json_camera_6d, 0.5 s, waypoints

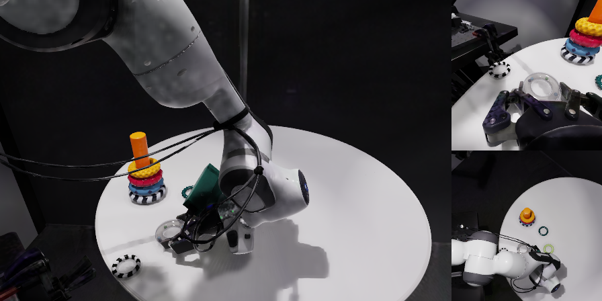R -130 195 728, -81 36 45, 26 -47 84, 82. Camera 537, -1 -88 -48
{"arm": {"position": [-0.130, 0.195, 0.728], "rotation": [-0.520, -0.804, -0.288, 0.261, -0.470, 0.843], "gripper": 0.082}}

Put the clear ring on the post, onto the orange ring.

{"arm": {"position": [-0.188, -0.018, 0.721], "rotation": [-0.519, -0.806, -0.286, 0.261, -0.468, 0.844], "gripper": 0.063}}
